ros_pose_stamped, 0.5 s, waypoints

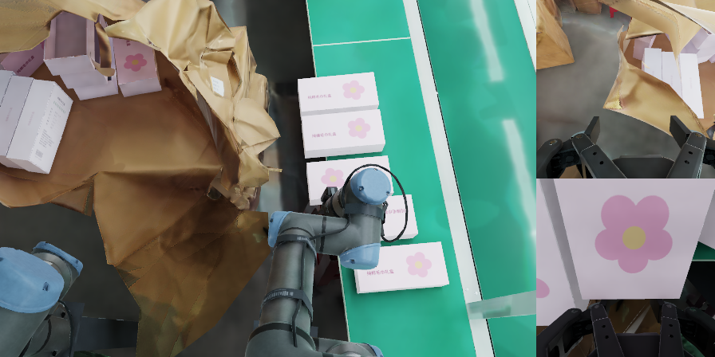R 336 -381 43, -4 25 -97, -98 -17 0, 53. L 372 540 426, 48 3 -87, 3 -100 -2, 87. Camera 55 -333 1228, 31 9 -95, 10 -99 -6
right_pose: {position: {x: 0.3361, y: -0.3815, z: 0.0432}, orientation: {x: -0.760, y: 0.637, z: 0.098, w: 0.082}}
right_gripper: {position: 0.0530}
left_pose: {position: {x: 0.3718, y: 0.5400, z: 0.4264}, orientation: {x: -0.968, y: -0.010, z: -0.250, w: 0.014}}
left_gripper: {position: 0.0872}

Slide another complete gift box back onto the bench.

right_pose: {position: {x: 0.3414, y: -0.4151, z: 0.0432}, orientation: {x: -0.759, y: 0.637, z: 0.100, w: 0.088}}
right_gripper: {position: 0.0522}
left_pose: {position: {x: 0.3718, y: 0.5400, z: 0.4265}, orientation: {x: -0.968, y: -0.010, z: -0.250, w: 0.014}}
